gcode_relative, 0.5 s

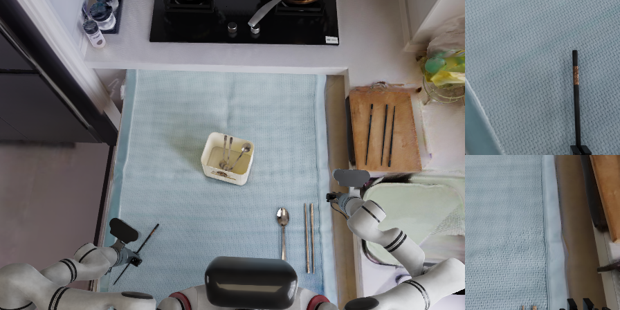R 370 -289 143, 41 0 -91, 0 -100 0, 12. L 171 375 36, 14 -9 -99, -53 -85 0, 5. Camera 37 22 1385, 35 2 -94, 3 -100 -1

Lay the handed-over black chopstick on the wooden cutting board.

T1 G91 G1 X-5.5 Y11.6 Z-2.4 A0.6 B-0.5 C4.7 S10.9
T2 G91 G1 X43.0 Y-116.6 Z28.6 A-0.2 B-0.1 C-18.8 S0.0
